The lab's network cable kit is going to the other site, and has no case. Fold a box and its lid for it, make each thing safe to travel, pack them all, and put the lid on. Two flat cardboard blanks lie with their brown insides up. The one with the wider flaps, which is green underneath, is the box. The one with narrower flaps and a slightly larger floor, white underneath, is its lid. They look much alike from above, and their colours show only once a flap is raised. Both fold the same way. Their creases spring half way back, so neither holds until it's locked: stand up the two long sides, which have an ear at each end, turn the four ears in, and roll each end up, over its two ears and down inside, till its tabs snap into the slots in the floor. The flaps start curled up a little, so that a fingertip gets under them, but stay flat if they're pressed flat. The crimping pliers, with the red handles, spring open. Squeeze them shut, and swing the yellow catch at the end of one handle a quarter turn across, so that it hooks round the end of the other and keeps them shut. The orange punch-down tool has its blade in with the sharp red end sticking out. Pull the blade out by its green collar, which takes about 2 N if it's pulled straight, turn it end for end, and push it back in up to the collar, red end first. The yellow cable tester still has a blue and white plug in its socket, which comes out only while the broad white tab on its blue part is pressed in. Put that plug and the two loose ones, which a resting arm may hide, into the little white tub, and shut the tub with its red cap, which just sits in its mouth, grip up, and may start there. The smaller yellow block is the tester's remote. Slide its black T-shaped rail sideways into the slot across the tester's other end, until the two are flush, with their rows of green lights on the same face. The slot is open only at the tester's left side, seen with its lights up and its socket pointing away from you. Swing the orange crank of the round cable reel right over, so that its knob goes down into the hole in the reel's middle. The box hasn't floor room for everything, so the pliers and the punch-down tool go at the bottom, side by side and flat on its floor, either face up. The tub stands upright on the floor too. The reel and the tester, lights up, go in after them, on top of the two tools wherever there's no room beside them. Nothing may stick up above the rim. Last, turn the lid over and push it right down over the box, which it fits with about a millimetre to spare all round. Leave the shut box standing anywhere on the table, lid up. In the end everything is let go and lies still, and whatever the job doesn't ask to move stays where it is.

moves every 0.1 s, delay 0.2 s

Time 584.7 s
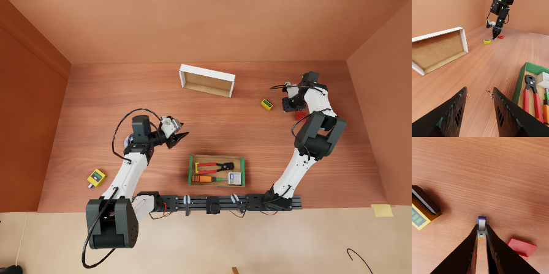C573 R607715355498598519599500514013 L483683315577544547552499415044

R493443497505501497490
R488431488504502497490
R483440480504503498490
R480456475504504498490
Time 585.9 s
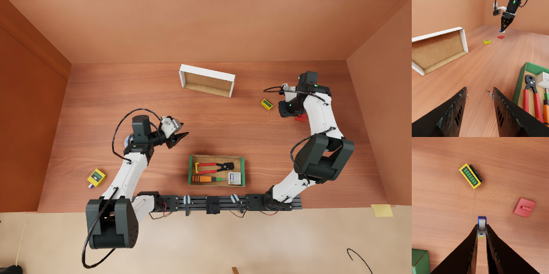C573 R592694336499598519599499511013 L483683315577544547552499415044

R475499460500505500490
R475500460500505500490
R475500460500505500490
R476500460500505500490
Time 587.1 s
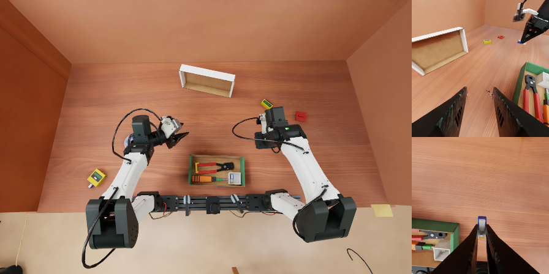C573 R564693302499598520600500507013 L483683315577544547552499415044

R481506459498506499490
R481505460499507499490
R482506460499508499490
R484506461499509499490
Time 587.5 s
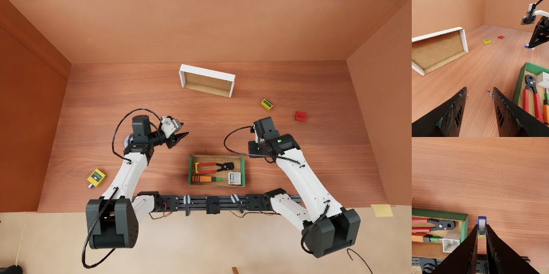C573 R557693292499598520600500506013 L483683315577544547552499415044

R484506461499510499490
R484506461500510498490
R485506463500511498490
R495506476500511498490
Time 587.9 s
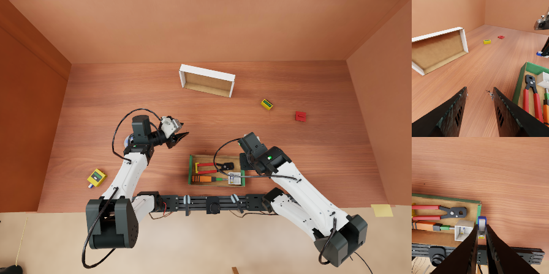C573 R547693280498598519600501506013 L483683315577544547552499415044

R498504482500511498490
R497503484501509498490
R494503483501507498490
R496502487501507498490
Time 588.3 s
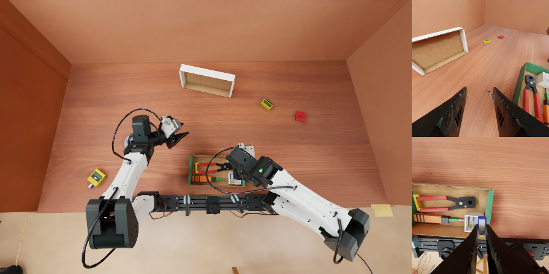C573 R541693271498598519600502502013 L483683315577544547552499415044

R498501490501507498490
R499500493501506498490
R499498495501505498490
R498497496502504499490
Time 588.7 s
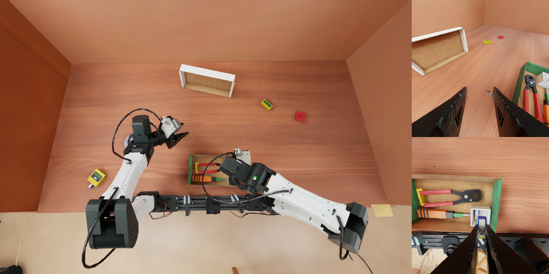C573 R537694267499598519600502499013 L483683315577544547552499415044

R498497496502503499490
R500498498502503499490
R503500500501503499490
R505502500
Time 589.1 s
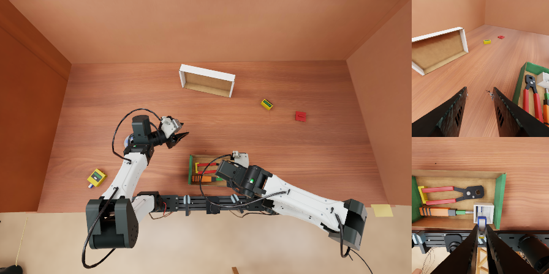C573 R535694265499598518600502497013 L483683315577544547552499415044

R506502500
R507502500
R507502500
R507502500
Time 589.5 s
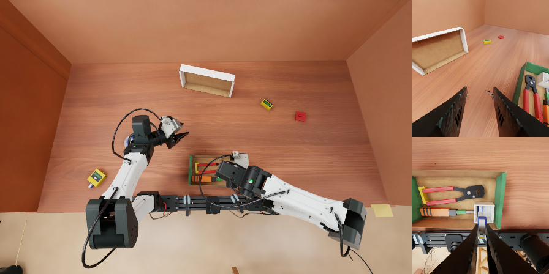C573 R535694265499598519600502496013 L483683315577544547552499415044

R507502500
R507502500
R507502500
R506502499
R505502500
R503501500
R502501499
R502501499
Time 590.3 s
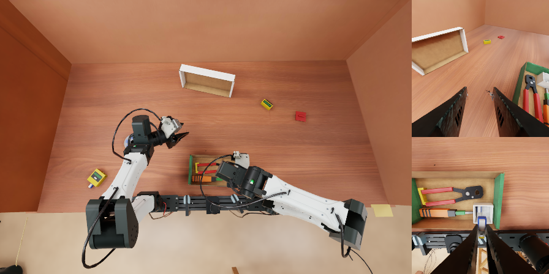C573 R536694265499598519600502495013 L483683315577544547552499415044

R502501499
R502501499
R502501499
R502501499
R501501500
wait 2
R503514498496500499490
R506525497494499498490
R505526496494499498490
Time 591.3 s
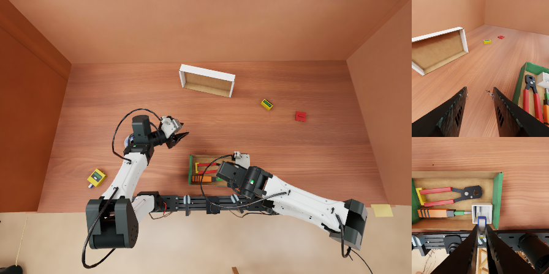C573 R537694264500598519600501495013 L483683315577544547552499415044

R503523496494498499490
R500520497494498501490
R500519497494499501490
R498513497495499501490
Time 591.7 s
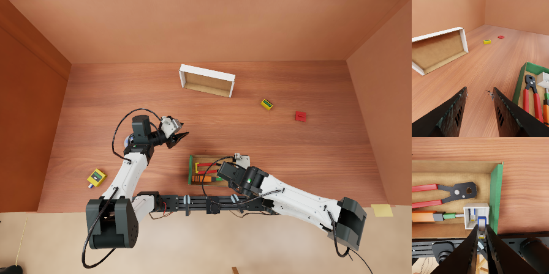C573 R539702264503599516600498495013 L483683315577544547552499415044

R498511497496499501490
R497510498497499501490
R498511498497499501490
R494505501498499502490
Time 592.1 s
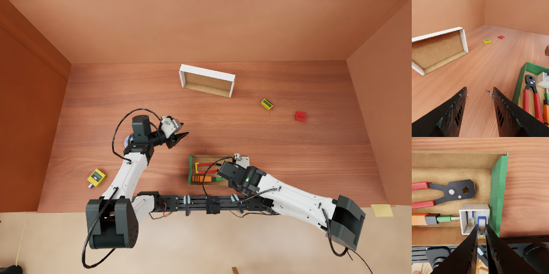C573 R540707264504599514600497495013 L483683315577544547552499415044

R491498503500499504490
R492497503500499504490
R492497503499499503490
R492497502499499503490
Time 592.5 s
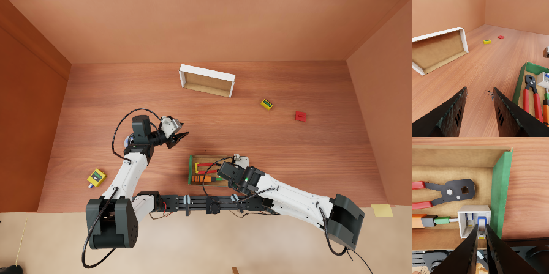C573 R540708264503599514600497495013 L483683315577544547552499415044

R492497502499499503490
R492497502499500503490
R492497502499500503490
R492497502499499503490
R492497502499499503490
R492497502499499503490
R492497502499499503490
R492497502499499503490
R492497502499500503490
R492497502499500503490
R488495504499499505490
R485493504499498506490
R483492505499498507490
R484492505499498507490
R488494504499499505490
R492496502499500503490
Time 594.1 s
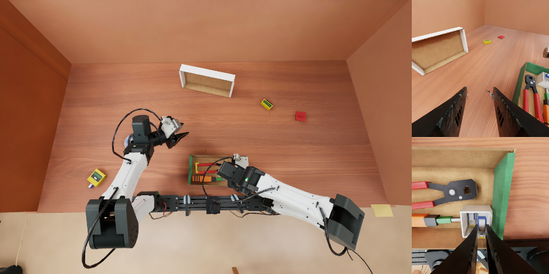C573 R539707264501599514600499495013 L483683315577544547552499415044

R495497501499500502490
R497498501500500501490
R497498501
R497498501
R497498502
R497498502
R497498501
R497498501
R497498501
R497498502
R497498502
R497498501
R496498501
R497498501
R497498502
R497498502500501501508 L494502499497496500500
R497498502 L489504497494493500500
R497498501500500501514 L485506495491489500500
R497498501500500501507 L483506495490487500500
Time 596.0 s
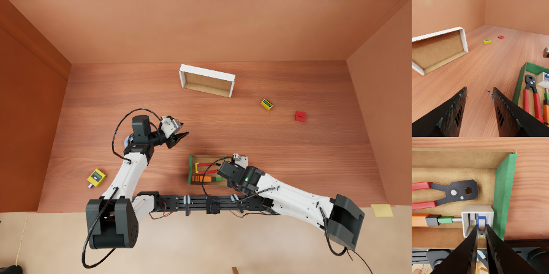C573 R539707264501599514600499496013 L482684315576545547554497416044

R497498502 L480506492487484499500
R497498502 L476507491484481498500
R495486502500500502500 L478506492486482498500
R493474502500500504500 L482506494488485498500
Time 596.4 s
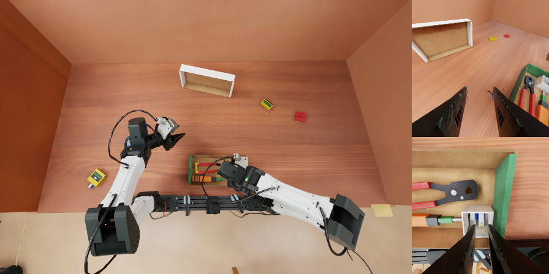C573 R539707264501599514600499496021 L477685313570550551564487425044

R488463505501499507500 L484507494489487499505
R485458506501499509500 L485507494490487499505
R495461513503497506500 L483503495491486499500
R505465520505495505500 L481500495490484498500
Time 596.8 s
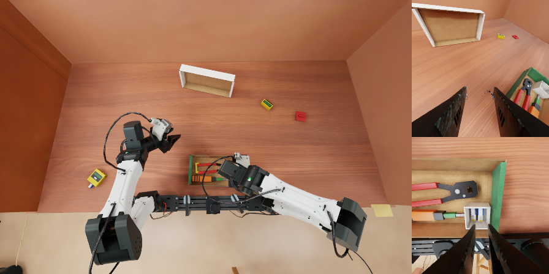C573 R539700264501599514600500495021 L472686311564554554573479434047

R510470523506493503500 L482500496490484498500
R514476529507490503506 L481497498491484498500
R517481534508487502506 L479494499492483498500
R517485532508486502500 L479491501494484499500
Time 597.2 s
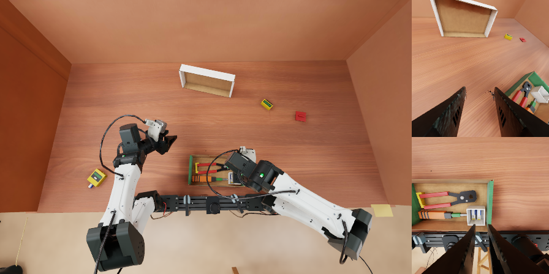C573 R543690270498598518600503495023 L467687309557560556581470449048

R516484533508483502505 L480490502494484499505
R516483534509483502505 L480491501494484499505
R516483534509482502500 L480493500493484498500
R517484534508481502505 L479493499493483498500
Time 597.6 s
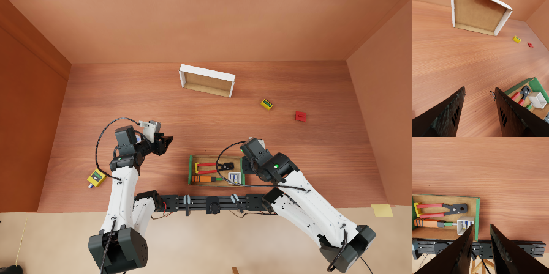C573 R552688281498597525600502501030 L462687307550564558587464465053

R518486535507481501505 L478493499493483499500
R516489534506481501500 L479492499494483499500
R516488534506481501505 L479493500494483499500
R517486535507481502505 L478493499494482499500
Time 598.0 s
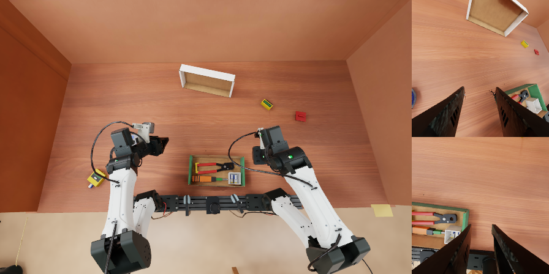C573 R562686291497595531599500510034 L457688305543569558590459483053

R516484536509482502500 L479493499494483499500
R507490522506485502500 L476493497493481499505
R499496508502489501500 L474494496492478498505
R495497504502492502500 L471495495491476498500
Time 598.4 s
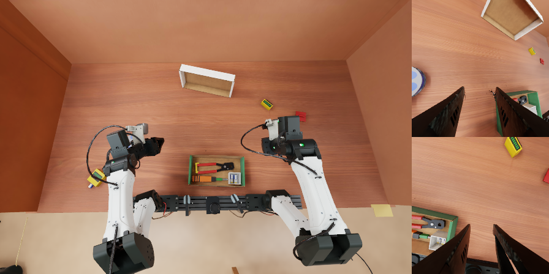C573 R569684299495594533598499520039 L452689303536573558590456499054

R495496504502495502500 L470495495490475498500
R495496504502496503500 L474496496491478498500
R495496504501497503500 L478498498493482499500
R495496504501497503500 L480500497493484499500
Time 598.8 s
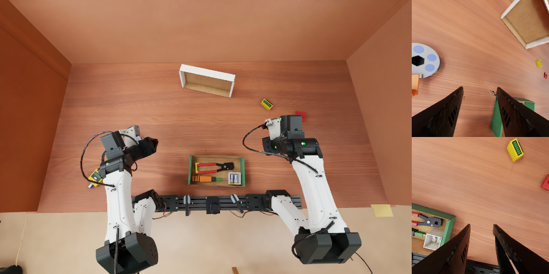C573 R569684299494594534597497525039 L444689300526579556585454526057

R495496504501497503500 L481501497492485499500
R495496504501497503500 L477500496491482498505
R495496504502497503500 L474499494491478498505
R495496504501498503500 L471499493490475499500
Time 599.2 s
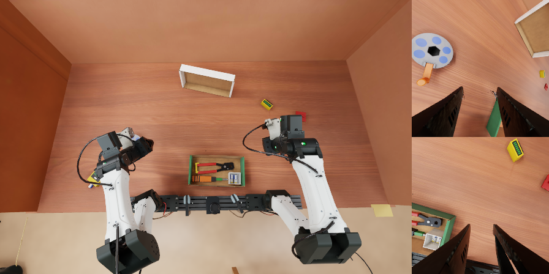C573 R569684299494594534597497525039 L440691298521583552579455540058

R495496504501498503500 L470498492490474499500
R495496504501498503500 L469499492490474499500
R495496504501497503500 L469499491490473499500
R495496504502497503500 L469499490490473500505
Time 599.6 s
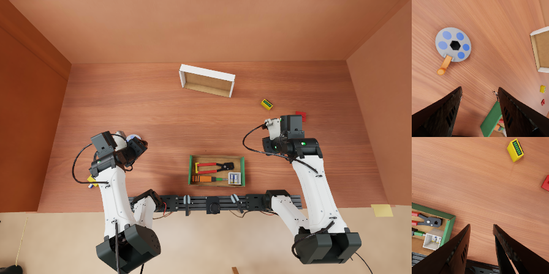C573 R569684299494594534597497526039 L433692295513588547566458561061

R496496504502498503500 L468499490490473500505
R496496504501498503500 L468499489490473500505
R496496504501498503500 L468499489490473500500
R497496504501498502500 L468499489491472501500
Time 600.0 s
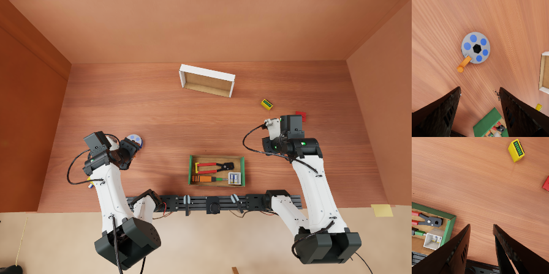C573 R569684299493594534597498526039 L425693291504592539547464580066

R497496504502498502500 L468499489491472502500
R497496504502499502500 L469499487491472502500
R497496504501499502500 L468499487490472502500
R497496504501499502500 L468499486490472502505
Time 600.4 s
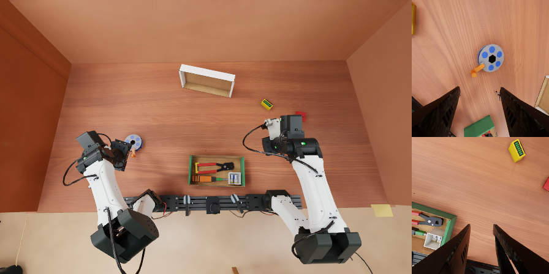C573 R569684299493594533596498526039 L418694288498595531525471592068

R497496504502498502500 L468499486491472503505
R497496504502498502500 L468499486491471503500
R497496504501498502500 L468499485491471503500
R497496504501499502500 L468499485490471504500
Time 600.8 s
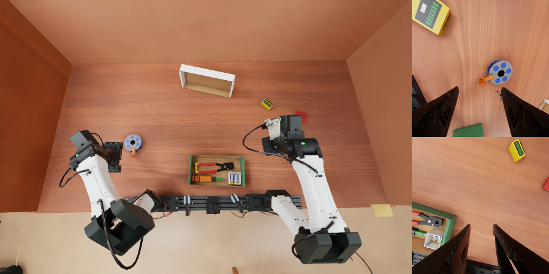C573 R569684299493594533596498526039 L410695284492598520500480598072

R497496504502499502500 L468499485490472504500
R497496504502499502500 L467499484490472505505
R497496504501498502500 L467500484490471506505
R497496504501498502500 L468501483490471506500
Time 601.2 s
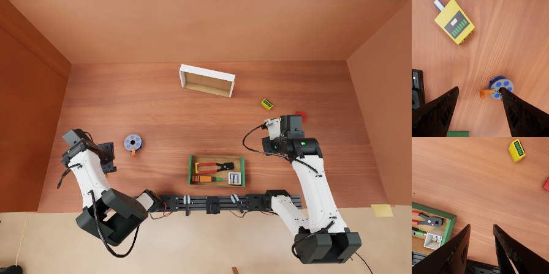C573 R569684299493594533596498526039 L401696280487599507471489595074

R497496504502498502500 L468501483490471507500
R497496504502499502500 L468502482490472507500
R497496504501499502500 L470503483490472507500
R497496504501499502500 L477501486492479506500
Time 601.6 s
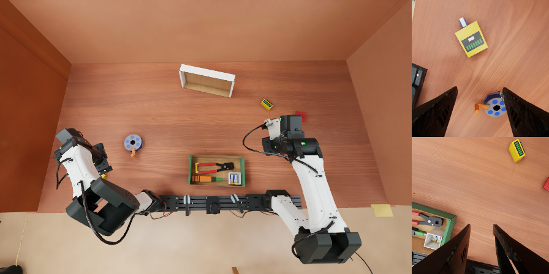C573 R569684299493594533596498526039 L393697276484599495447496585076

R497496504502498502500 L480503488493481507500
R497496504502498502500 L481503489493483507500
R497496504501498502500 L481504489493483506500
R497496504501499502500 L484502491495487506500
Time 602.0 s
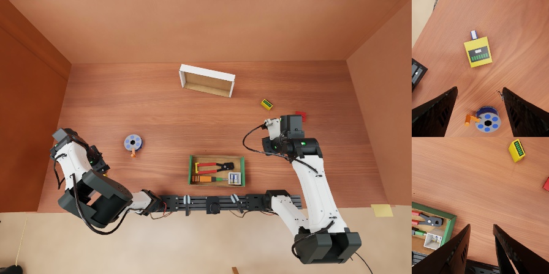C573 R569684299493594533596498526039 L389699274483598486434499575076

R497496504502499502500 L486501492495488506500
R497496504502499502500 L487502492495489505500
R497496504501498502500 L487504492495489505500
R497496504501498502500 L487504492495489505500
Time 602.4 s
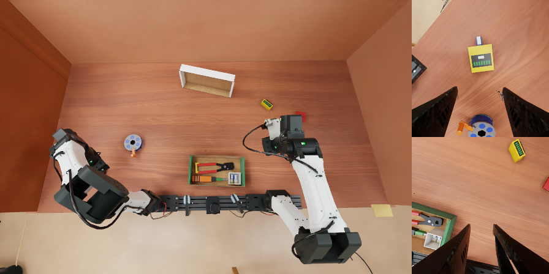C573 R569684299493594533596498526039 L386701272483597481425500566076

R497496504502499502500 L486503493495489505500
R497496504502499502500 L487502494495491505500
R497496504502499502500 L488499495496493505500
R497496504502498502500 L490497495497496505500
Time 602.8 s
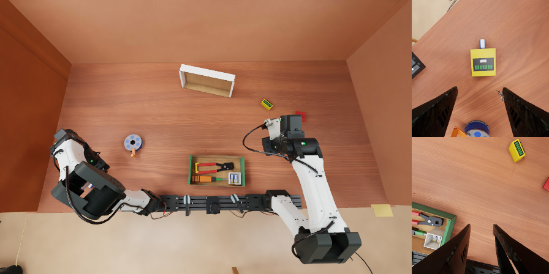C573 R569684299493594533596498526039 L385704271484596476420502560076

R497496504501498502500 L490497496498497504500
R497496504501499502500 L491497496498498504500
R497496504502499502500 L491497496497498504500
R497496504502499502500 L492497497497498504500
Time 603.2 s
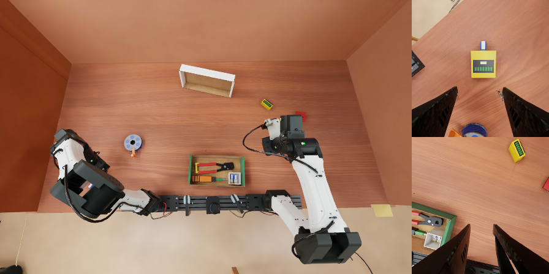C573 R569684299493594533596498526039 L385704270484595475418501557076

R497496504502498502500 L492497497498498504500
R497496504502499502500 L492497497498498503500
R497496504502499502500 L492497497498498503500
R497496504501499502500 L492497497498498503500
R497496504501498502500 L492497497498498503500
R497496504502498502500 L492497497498498503500
R497496504502499502500 L492497497498498503500
R497496504502499502500 L493498497498499503500
R497496504502499502500 L496499498498499502500
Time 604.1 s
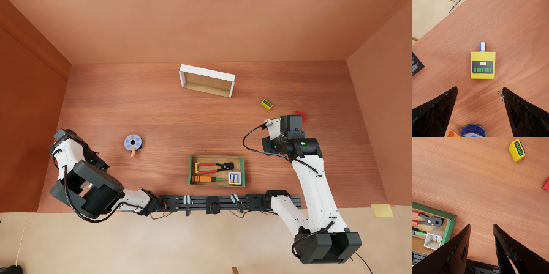C573 R569684299493594533596498526039 L384703270483595474418501557076

R497496504502499502500 L498500499
R497496504501498502500
R497496504502498502500
R497496504502499502500
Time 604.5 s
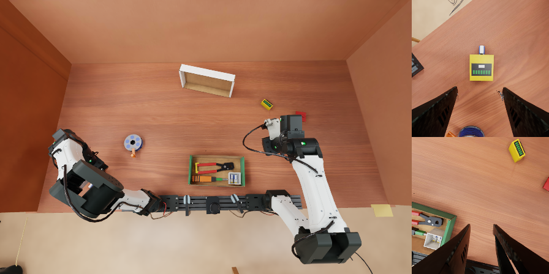C573 R569684299493594533596498526039 L383703269482595473417500556076

R497496504502499502500 L500514494498501499500
R497496504502499502500 L501527488496501498500
R497496504501498502500 L505533483495501496500
R497496504501498502500 L510534480494502494500
R497496504502499502500 L507530483496503495500
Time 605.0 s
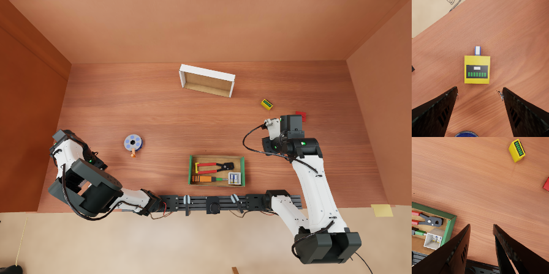C573 R569684299493594533596498526039 L381708268481594472416499554076

R497496504502499502500 L506521487497503496500
R497496504502499502500 L507519487497503496500
R497496504502498502500 L507519489497503497500
R497496504502498502500 L507520488497502496500
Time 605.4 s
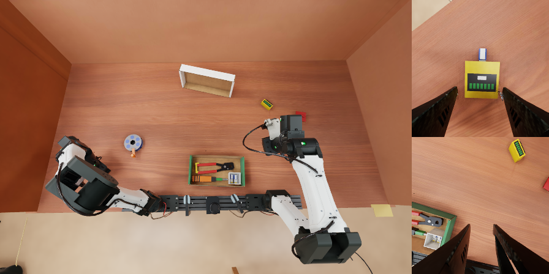C573 R569684299493594533596498526039 L380714266482594471416500554076

R497496504502498502500 L508517489497502496500
R497496504501499502500 L503508495499501498500
R497496504502499502500 L499500501501501500500
R497496504
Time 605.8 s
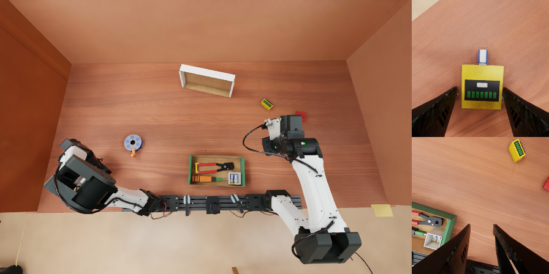C573 R569684299493594533596498526039 L380718265482594471416500554076

R498496504
R498496504
R498496504
R498496504
R498496504
R498496504
R499497504
